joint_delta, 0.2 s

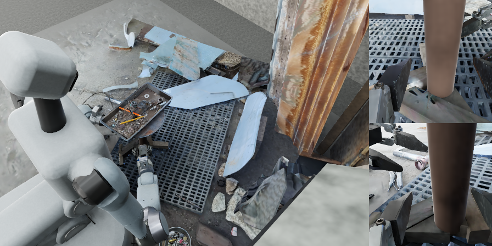R joints -51 69 -38 69 19 20 -4, 358 164 117, 47 85 -24, 87 -49 0, 64. L joints 76 -56 -27 -62 -25 -33 63, 359 238 136, 53 -81 -25, -84 -54 0, 64. Camera -64 -626 1466, 41 43 -80, 74 -67 2

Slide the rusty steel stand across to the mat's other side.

R489474503509502489509501 L509500481498499499518501
